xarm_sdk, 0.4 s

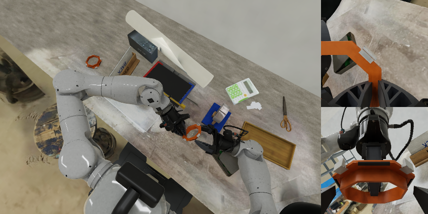R 345 -80 144, -29 95 14, 78 32 -54, 89. L 315 -22 134, -13 -76 -64, -62 57 -55, 13. Camera 119 -26 954, 28 20 -94, 57 -82 0
right.set_servo_cartesian([345.5, -80.0, 143.6, -75.2, -55.9, 4.6])
right.set_gripper_position(844)
left.set_servo_cartesian([314.9, -21.8, 133.6, -139.5, -32.8, -157.3])
left.set_gripper_position(119)

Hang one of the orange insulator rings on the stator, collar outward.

right.set_servo_cartesian([342.3, -72.5, 145.6, -74.9, -55.8, 4.5])
right.set_gripper_position(849)
left.set_servo_cartesian([315.1, -21.7, 133.4, -139.5, -32.8, -157.3])
left.set_gripper_position(0)
